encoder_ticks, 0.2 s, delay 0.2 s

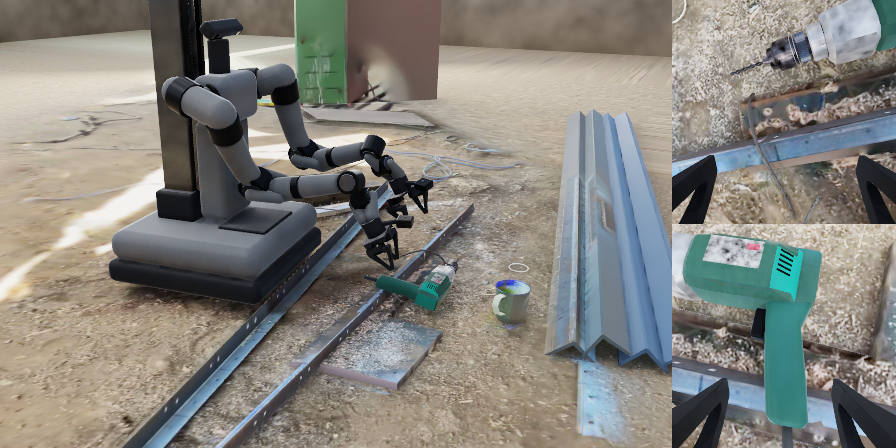R joints 16 -29 -13 -105 -44 72 -16, 511 -38 135, 49 8 -87, 7 -100 -5, 66. L joints -6 18 -16 -115 -23 83 -29, 520 191 189, 47 3 -88, -37 -90 -23, 88. Camera 950 -1722 877, -32 88 -34, 94 34 0
2231,1717,1897,857,1547,2870,1871,66,1979,2247,1869,739,1789,2998,1714,88

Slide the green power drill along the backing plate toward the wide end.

2228,1719,1900,858,1548,2866,1868,68,1974,2250,1870,734,1784,2991,1721,89
